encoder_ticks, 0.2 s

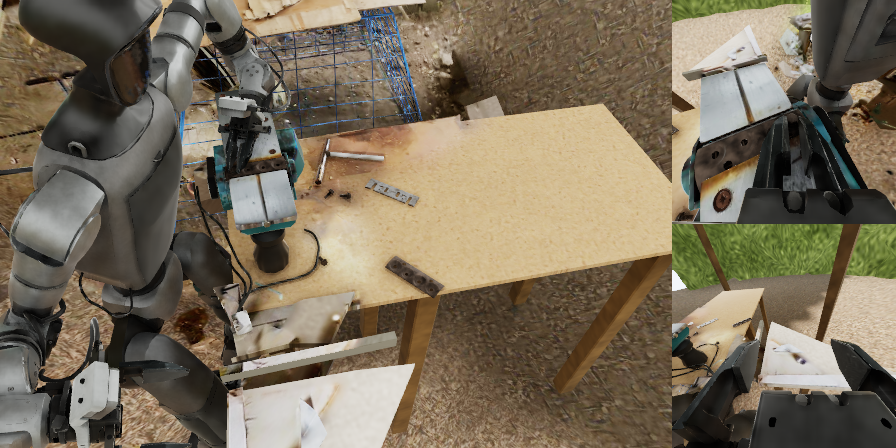R joints 15 -15 -72 -38 23 47 80, 168 -285 226, 90 36 -25, 36 -93 -5, 80. L joints -22 109 -86 -4 -45 -70 -43, 81 170 152, -3 -90 -43, -100 4 0, 11. Camera 394 -490 849, -12 62 -77, 98 18 -1
2220,1882,1232,1611,2305,2583,2959,80,1801,3293,1069,2002,1538,1257,1560,11

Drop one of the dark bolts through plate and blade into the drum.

2220,1882,1232,1611,2305,2583,2959,80,1799,3294,1070,1997,1532,1265,1553,26
